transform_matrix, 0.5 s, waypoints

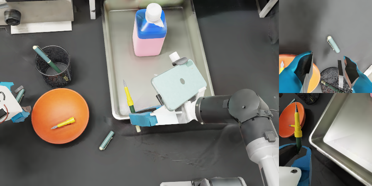R 213 -99 110, 31 58 -75, 42 -79 -44, 9. L 311 186 71, 32 -2 -95, 84 48 27, 33. Camera 4 3 866, 34 -15 -93, -18 -98 9
right matrix: 0.851 0.421 0.312 0.213 0.180 -0.794 0.580 -0.099 0.493 -0.438 -0.752 0.110; gripper: 0.009
left matrix: -0.447 0.835 0.320 0.311 0.878 0.478 -0.023 0.186 -0.173 0.271 -0.947 0.071; gripper: 0.033

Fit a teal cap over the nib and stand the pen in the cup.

right matrix: 0.852 0.421 0.312 0.213 0.180 -0.794 0.580 -0.099 0.492 -0.438 -0.752 0.109; gripper: 0.000
left matrix: -0.858 0.490 0.151 0.317 0.493 0.870 -0.023 0.229 -0.143 0.055 -0.988 0.058
